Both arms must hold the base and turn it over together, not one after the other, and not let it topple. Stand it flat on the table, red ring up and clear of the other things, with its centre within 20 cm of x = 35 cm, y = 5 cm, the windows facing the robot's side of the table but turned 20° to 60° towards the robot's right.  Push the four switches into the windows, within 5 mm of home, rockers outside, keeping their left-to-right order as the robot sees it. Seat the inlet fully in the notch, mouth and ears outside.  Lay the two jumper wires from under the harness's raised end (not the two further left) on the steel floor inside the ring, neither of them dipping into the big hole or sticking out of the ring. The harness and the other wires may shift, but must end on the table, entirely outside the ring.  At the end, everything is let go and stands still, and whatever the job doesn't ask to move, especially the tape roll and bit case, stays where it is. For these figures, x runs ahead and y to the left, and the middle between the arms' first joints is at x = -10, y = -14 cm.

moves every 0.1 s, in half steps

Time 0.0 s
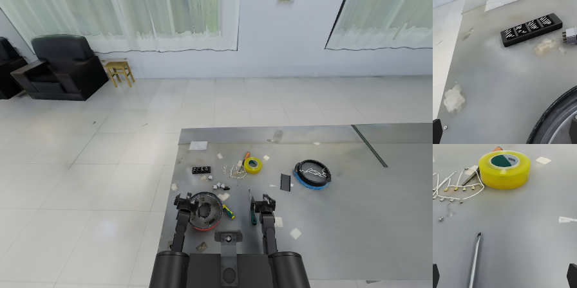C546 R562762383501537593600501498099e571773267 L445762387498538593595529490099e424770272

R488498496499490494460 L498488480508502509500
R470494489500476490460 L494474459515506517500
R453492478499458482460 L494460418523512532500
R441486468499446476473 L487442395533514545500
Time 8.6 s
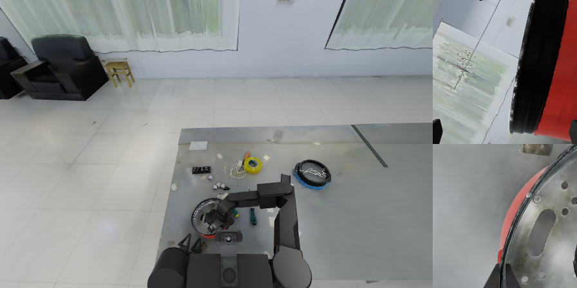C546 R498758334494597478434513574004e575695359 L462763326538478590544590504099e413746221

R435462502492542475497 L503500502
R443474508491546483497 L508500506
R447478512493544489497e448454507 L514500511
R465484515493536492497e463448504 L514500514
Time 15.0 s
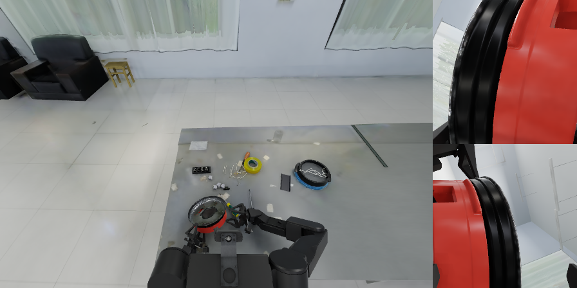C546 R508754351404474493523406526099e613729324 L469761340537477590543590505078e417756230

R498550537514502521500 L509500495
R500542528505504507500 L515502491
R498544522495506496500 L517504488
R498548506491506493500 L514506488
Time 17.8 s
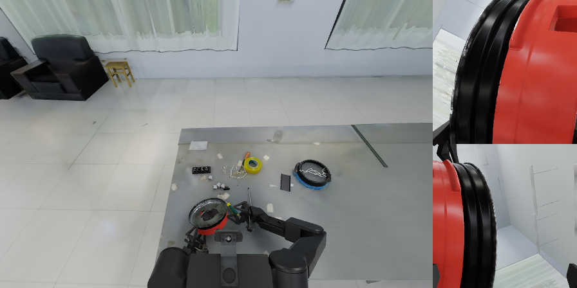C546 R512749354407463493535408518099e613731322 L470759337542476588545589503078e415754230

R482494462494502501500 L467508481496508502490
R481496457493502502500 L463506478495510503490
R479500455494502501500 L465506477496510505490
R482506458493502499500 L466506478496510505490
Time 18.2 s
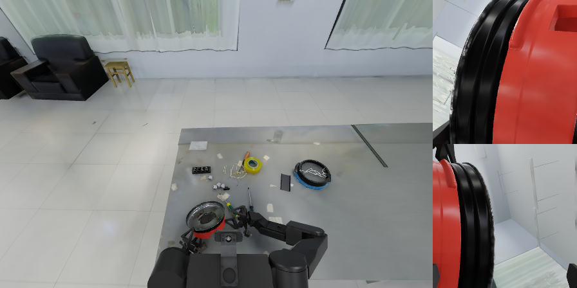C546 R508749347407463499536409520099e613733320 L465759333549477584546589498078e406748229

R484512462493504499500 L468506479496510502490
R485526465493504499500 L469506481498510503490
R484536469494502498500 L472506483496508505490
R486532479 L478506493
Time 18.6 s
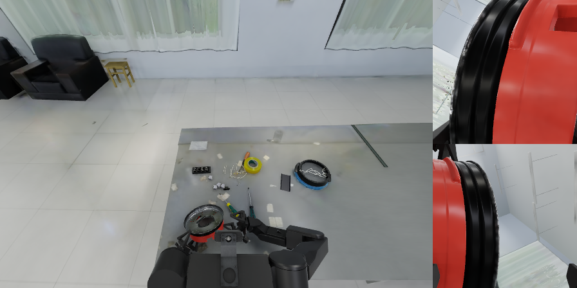C546 R506751342407463503537409521099e613736317 L461758329555477580546589494078e400743229

R480530487 L483506499
R476532491 L484506500
R472536490497500498500e475532493 L484504500499500502490
R473540489495500496500e476532491 L488506498
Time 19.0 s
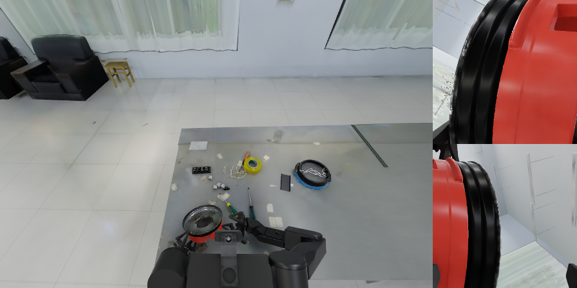C546 R504751341408461503539410519098e612738317 L459759329556478580545589493078e398741229

R475542490493500497500 L493504499
R472542490494498495500 L497504500
R470546489492496494500 L498504499
R469548488493496492500 L501504498
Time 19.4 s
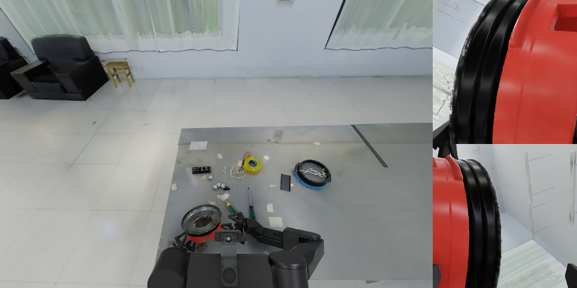C546 R503752342408460504540410519097e610740316 L458759329555478580544590494078e397741229

R472548488493496492500 L504504498
R474546484493496492500 L505504497
R477544484491496493500 L508504496
R477544484491496493500 L508504496
R477544484491496493500 L509504495
R477544484491496493500 L508506496
R477544484491496493500 L508506496
R477544484491496493500 L508506496
R477544484491496493500 L508504496
R478544483491496493500 L509504495
R478544483491496493500 L509504495
R477544484491496493500 L508504496
R478544483491496493500 L508506496
R477544484491496493500 L508506496
R500500500500500500500 L500500500500500500490
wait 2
R497504498
R497504498
R504506495
R511506493
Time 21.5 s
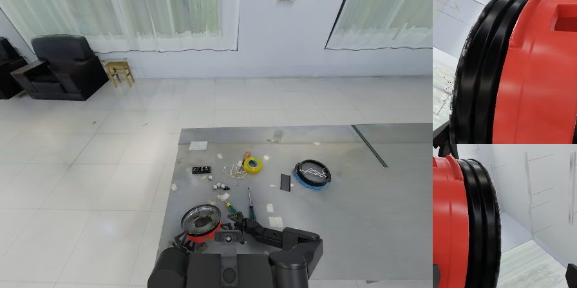C546 R502752342408460504540410518098e610740316 L457759329555478580544590494078e397740229

R517510488
R525516484
R517528482494498495500 L496500502
R505536484492496494500 L492500504
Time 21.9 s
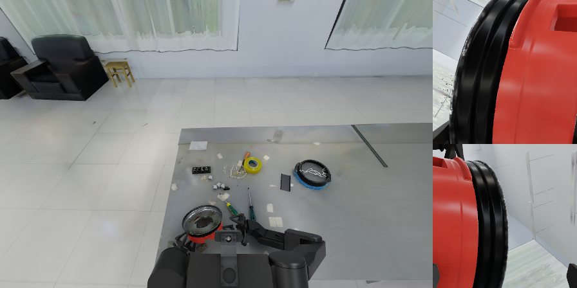C546 R505754340408461504539410519099e611740314 L459759329557478579544589493078e397740229

R493534489494496495500 L491500505
R487536494494498495500 L492500504
R488526496 L492500504
R480514497 L492500504
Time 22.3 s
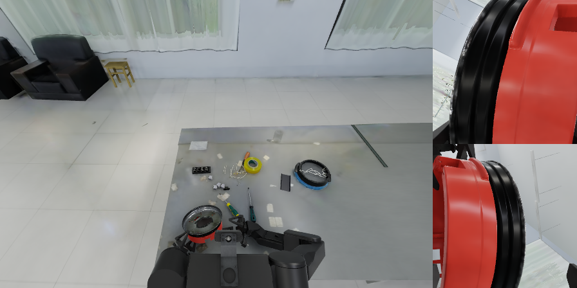C546 R504758339407463504536409521099e610741314 L459759329557478579544589493078e397740229

R478510498 L495502503
R476510498 L495502503
R477510500 L495502503
R483510499 L496500502
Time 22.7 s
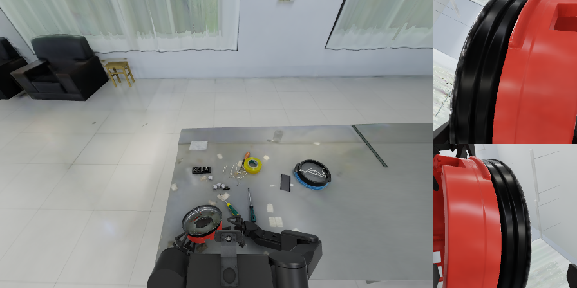C546 R501759340407463504537410522099e608742315 L458759329556478580544590494078e397740229

R483508499
R480508499
R481506498
R487506497
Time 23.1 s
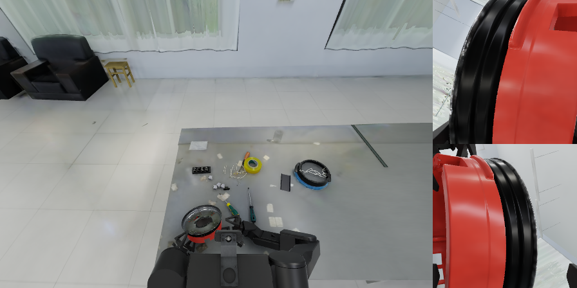C546 R499759340407463504537410523099e607743316 L458759329556478580544590494078e397740229

R493506497
R494506498
R493506497
R494506498
R494504498
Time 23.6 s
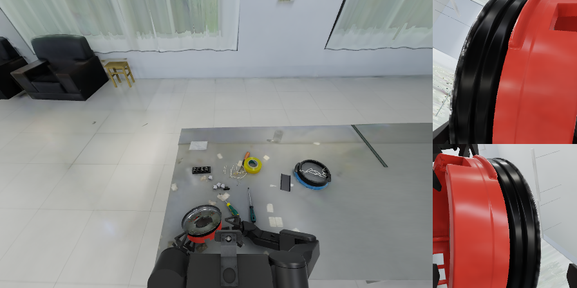C546 R499760340407463504537410523099e606743316 L458759329556478580544590494078e397740229

R496502499
hold
hold
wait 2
R491496498
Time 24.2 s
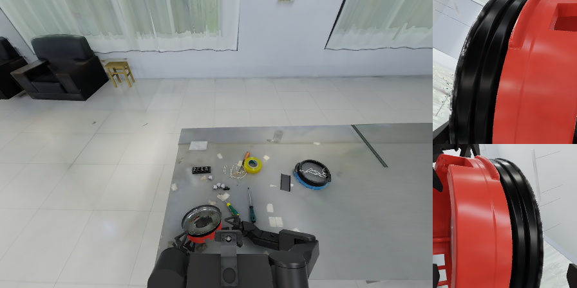C546 R498760340407464504536410523099e605744316 L458759329556478580544590494078e397740229

R483494496500502503500
R473488496
R471488495
R479488494
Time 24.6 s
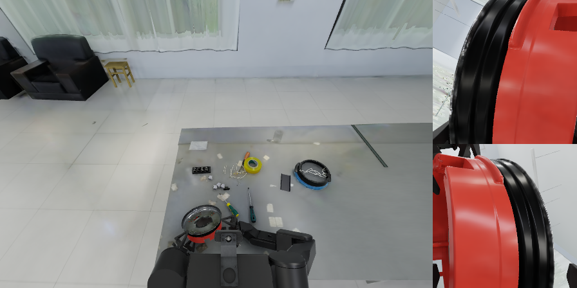C546 R494760340407463505537410522099e603745317 L458759329556478580544590494078e397740229

R484488495
R485488496
R484486498
R485486496
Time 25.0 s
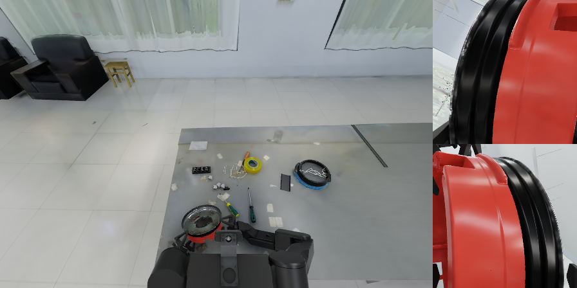C546 R491759340407464505537410522099e601746318 L458759329556478580544590494078e397740229

R488486496
R488484496
R491486495
R495486493
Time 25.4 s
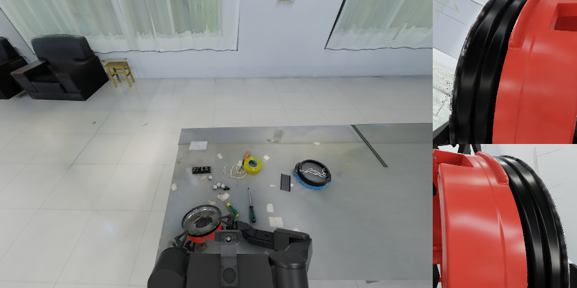C546 R490759341407464505536410522099e600746319 L458759329556478580544590494078e397740229

R496488492499498504460
R498488493499498504460
R498490493499500504460
R496496492499498502460
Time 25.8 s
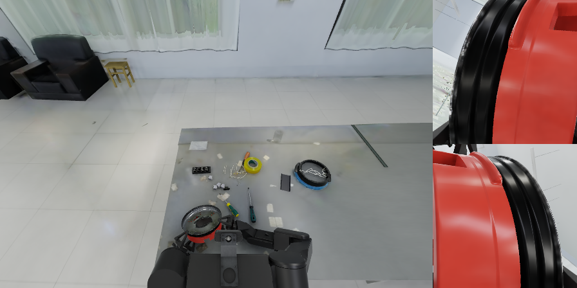C546 R490758341407463505537410522079e600746319 L458759329556478580544590494078e397740229

R498496493499498502460
R498496493499500502460
R498496493
R498496493
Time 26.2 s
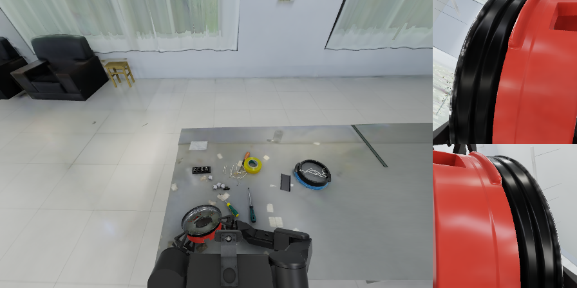C546 R490758341407463506537410522079e600746319 L458759329556478580544590494078e397740229

R498496493
R499496494
R499496494
R499496494
R499496494
R499496494
R499496494
R499496494
R499496494
R499496494
R499496494
R498490499496498499490 L499490504496500499490
R496482502490498497490 L499482507491500495490
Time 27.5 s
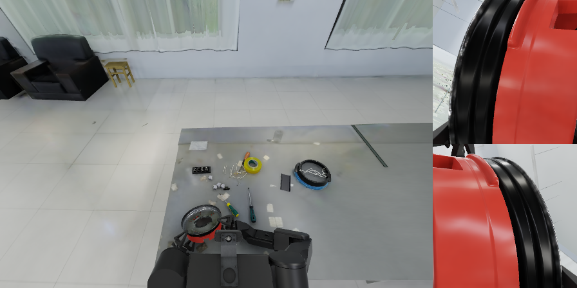C546 R489757341407463507537411525077e600746319 L457759330554480582544589492078e396739229

R495472509483500492490 L500470510482502491490
R496468515476500488460 L502460514476504488490
R496464517470498486460 L502454514472506488490
R495462519468498485460 L500454516470506486490
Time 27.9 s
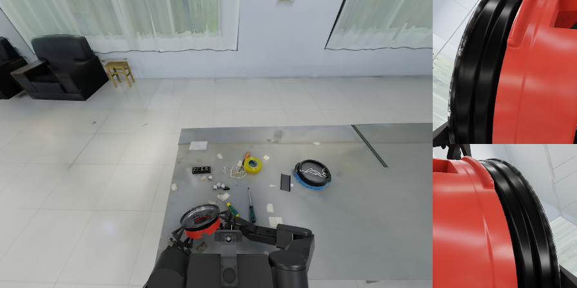C546 R486751346405473515531415543076e603741323 L454754334552493585552582475078e389733233

R495468522470498483490 L501456518468506485490
R495468522471498485490 L501458521471506485490
R496472525471498485490 L501460524471506485490
R498476529470500486490 L502464527470506486490
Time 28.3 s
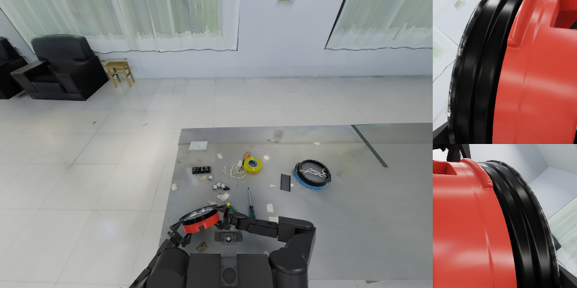C546 R484745351403488520522427565076e604733329 L452750339553510584560566454078e379725240

R496480530470500486490 L500466528470504486490
R497480533473500486490 L500468528473504486490
R495482535473498486490 L498470532473502486490
R493482538471498485490 L497472533473502486490
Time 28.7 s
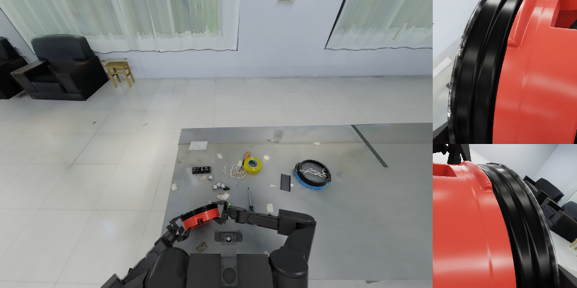C546 R483743356402501521516442580075e605728333 L451748343555524580565547441078e373720249

R489490540472500483490e490480522 L494478533473502486490
R486496540471500485490e485484522 L490482535472502488490
R486498543472500488490 L488484537473500489490
R486502540471498485490 L490488535474500487490
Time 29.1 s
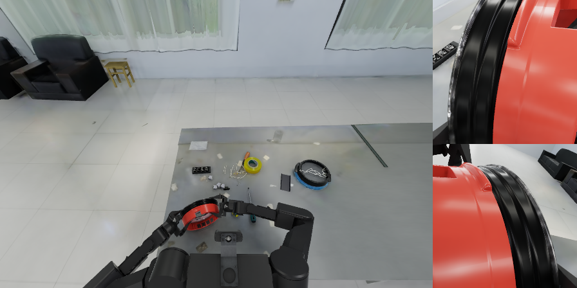C546 R481742362403515518511463592075e602723337 L450747348559538572569524431078e369714259

R487502538472500483490 L488488537473500486490
R487502538471500485490 L487486538472500488490
R487504538470498483490 L490488535472498488490
R487506538470498483490 L490490535472496488490
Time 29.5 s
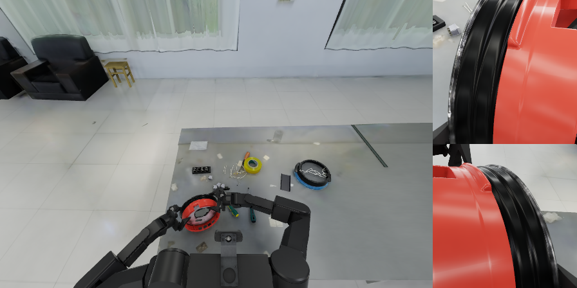C546 R479743368405529512508486599075e599718343 L448747353563548561570498429078e367711266

R485510534471498485490 L488496534472498488490
R487512533470498486490e467490522 L488498534474498487490
R486516530468498485490e464492523 L487504533473496486490
R489516530468498485490 L488506531470496486490
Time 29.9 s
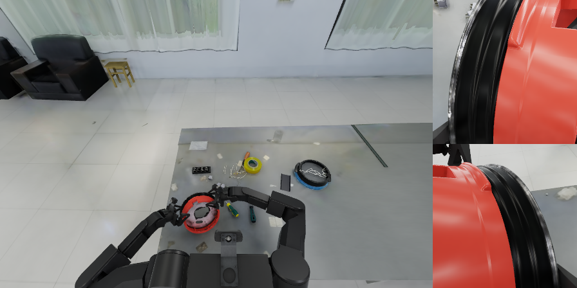C546 R477746373409542501507514599075e592716347 L447750356568557546569471434078e367713273

R489518530468498485490 L489508532472496488490
R490524528468496485490 L491516531473496486490
R491532524467496484490 L490524528471494485490
R493534522466498485490 L492526527470494486490
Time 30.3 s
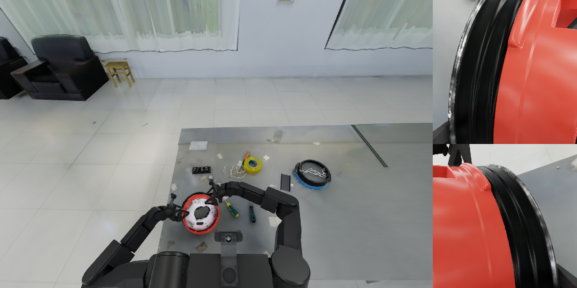C546 R475752376414549488508537592075e585714351 L446754359574559532566448445078e369717278

R494534521467498484490 L492528527472494488490
R492536519468498485490 L493530525470494486490
R493542518467498484490e451514510 L493536522470494486490
R495544516466498485490e448520507 L493540522470494486490
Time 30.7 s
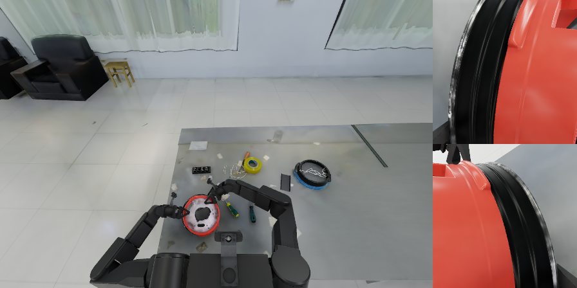C546 R475761378421555473512557581075e577715354 L446761359579558518560430461078e372722282

R494548513464500487490 L493548518468494485490
R497552510464500487490 L493550518468494485490
R497546510469500488490 L495548516472494488490
R498540509475500490490 L495540516479494491490
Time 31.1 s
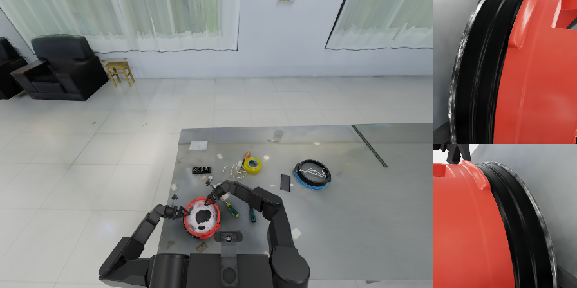C546 R475771378427555460517572567075e568719354 L446770359584553507553418478078e375728285

R497522507484500495490 L493526515488494496490
R498516506487502497490 L494520513490494497490
R498514506487502497490 L494518513491494495490
R499516507488502496490 L496520515491494495490
